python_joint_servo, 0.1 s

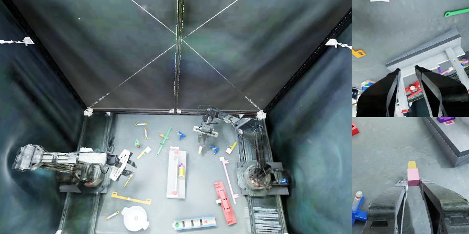R joints -56 34 7 43 94 -140, 182 -162 54, -83 25 -50, 32 95 -6, 14. L joints 2 -38 50 1 51 -151, 7 214 168, 2 -45 -89, 88 -41 22, 18. Camera -219 19 1244, 45 -2 -89, 1 -100 2
right.servo_j([-0.977, 0.602, 0.119, 0.759, 1.646, -2.445])
right.gripper.move(0.014)
left.servo_j([0.043, -0.659, 0.868, 0.011, 0.897, -2.635])
left.gripper.move(0.018)

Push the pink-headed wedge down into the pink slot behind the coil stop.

right.servo_j([-0.863, 0.521, 0.151, 0.636, 1.610, -2.327])
right.gripper.move(0.000)
